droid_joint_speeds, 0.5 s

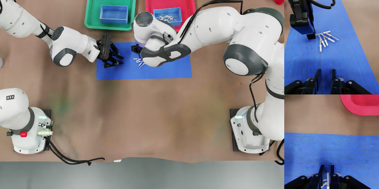R joints 47 35 8 -112 -9 147 57, 349 -21 17, 1 -1 -100, 8 -100 1, 16. L joints 16 51 -42 -144 46 196 40, 313 104 17, -7 -69 -72, -99 11 0, 24. Camera -158 -23 1257, 23 1 -97, 0 -100 -1

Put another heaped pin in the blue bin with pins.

[0.01, 0.00, -0.01, 0.00, 0.01, 0.00, -0.01, 0.81, 0.00, 0.00, 0.00, 0.00, 0.00, 0.00, 0.00, 0.72]
